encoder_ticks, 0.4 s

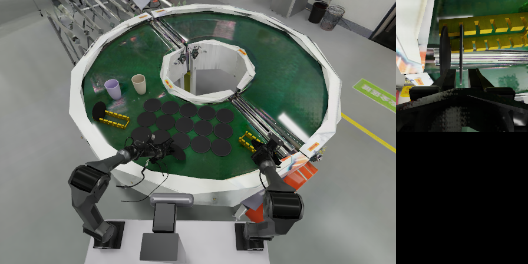R joints -4 89 -47 -53 29 87, 352 -401 128, 53 -42 -74, 70 70 10, 15. L joints -22 106 -57 -71 26 6, 365 62 86, 38 -58 -72, -38 61 -70, 4. Camera -147 -47 1011, 56 -2 -83, 1 -100 3
2003,3060,1518,1451,2378,3032,15,1799,3250,1402,1240,2342,2112,4

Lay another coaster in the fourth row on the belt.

1995,3062,1531,1404,2350,3069,15,1788,3258,1408,1209,2333,2137,0
